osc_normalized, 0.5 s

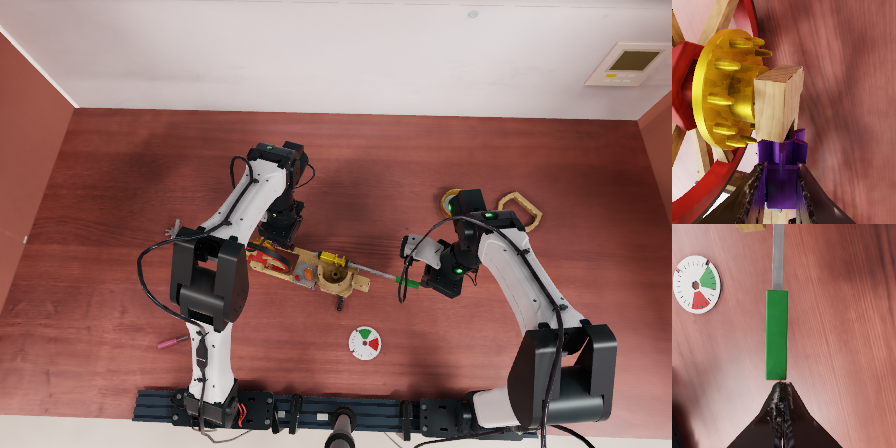R 258 -158 108, -14 34 -93, 93 -28 -25, 0. L 347 146 87, -26 1 -97, 93 -26 -25, 16. Camera 47 17 934, 38 2 -93, 4 -100 -1

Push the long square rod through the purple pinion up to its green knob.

[0.039, 0.138, -0.009, -0.002, 0.004, 0.004, 1.00, -0.001, 0.001, 0.000, -0.012, -0.003, -0.013, 1.00]
